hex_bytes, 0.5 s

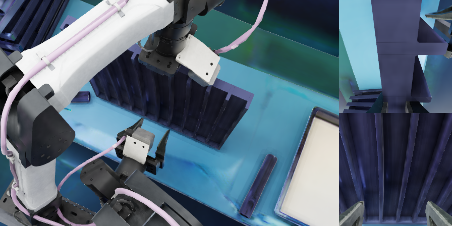R -38 787 235, 43 15 89, 90 -5 -43, 63. L -10 597 309, -10 99 5, -42 1 -91, 12. Camera 959, 0 94 33, 100 0 0

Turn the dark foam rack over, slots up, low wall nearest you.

85C7DC9708137E38D648E800800800800800800FFF
